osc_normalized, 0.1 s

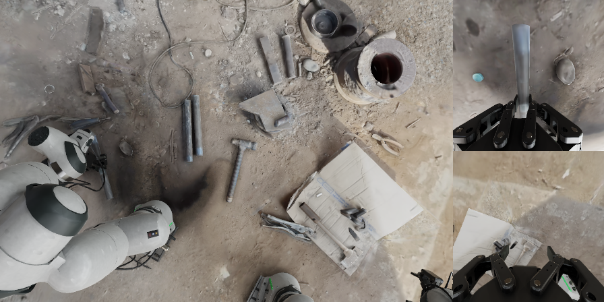R 277 -595 248, 0 0 -100, -97 -25 0, 89. L 70 604 60, -17 -19 -97, 74 -68 0, 28. Camera 303 144 1172, 8 3 -100, 49 -87 1

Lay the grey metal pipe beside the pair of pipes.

[0.000, 0.000, 0.000, 0.000, 0.000, 0.000, -1.00, 0.027, 0.009, 0.080, 0.000, 0.000, 0.000, 1.00]
